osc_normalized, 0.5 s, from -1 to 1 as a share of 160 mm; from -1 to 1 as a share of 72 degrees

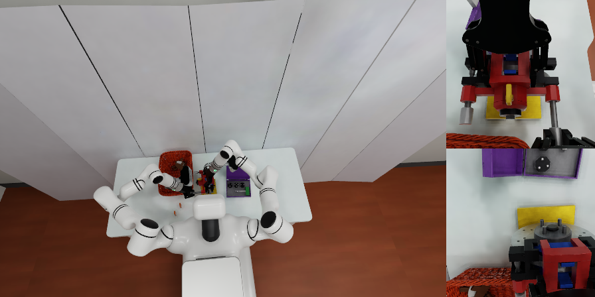R 345 30 180, -3 38 -93, -100 -8 0, 54. L 279 107 155, 4 -40 -91, -100 -7 -1, 17. Camera -178 -34 1420, 50 -3 -87, -7 -100 0

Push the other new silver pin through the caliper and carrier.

[0.000, 0.000, 0.000, 0.000, 0.000, 0.000, 0.57, 0.001, -0.126, 0.001, -0.001, -0.001, 0.001, 0.63]
